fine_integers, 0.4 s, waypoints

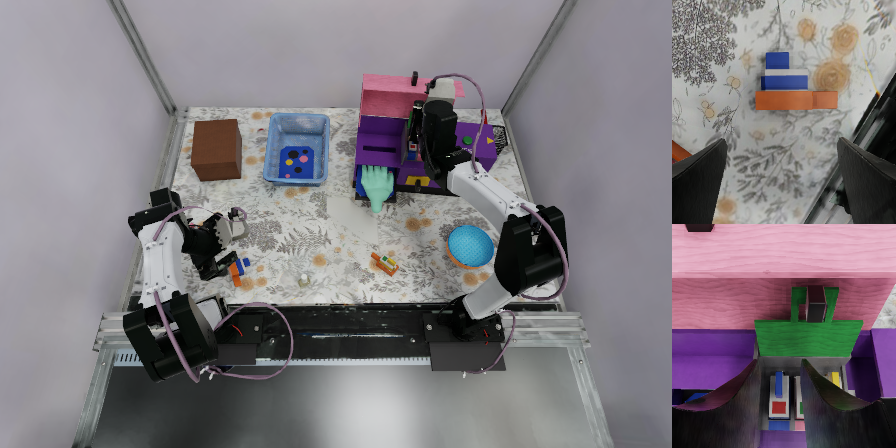R 479 -201 248, 96 -7 -25, -7 -100 -1, 28. L 158 308 99, 21 -45 -87, -91 -41 -1, 82. Camera -193 41 940, 47 -2 -88, -1 -100 2
47879,-20107,24845,24568,-946,18949,2761,15793,30794,9936,23417,-15277,6322,8220

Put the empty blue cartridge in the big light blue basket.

47152,-19980,21842,24957,-1099,18145,2814,15800,30793,9940,23433,-15273,6325,8086
